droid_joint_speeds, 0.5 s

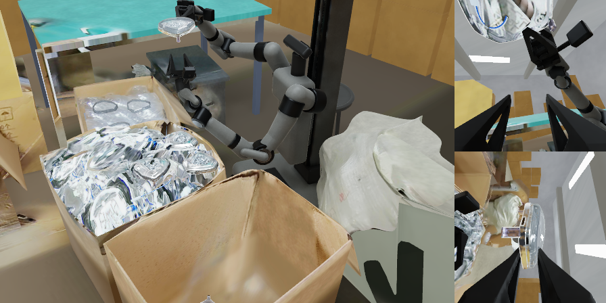R joints -57 53 0 -114 16 -14 -48, 456 -66 995, 50 87 0, 0 0 100, 24. L joints -22 -4 -15 -110 51 3 -49, 472 -72 857, -5 -64 76, -99 -7 -13, 53. Camera 838 1499 1514, -28 -78 -56, -94 34 0

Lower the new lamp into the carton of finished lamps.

[0.00, 0.00, 0.00, 0.01, 0.00, -0.01, 0.00, 1.00, -0.17, 0.26, 0.17, -0.02, -0.34, -0.09, -0.09, 0.41]
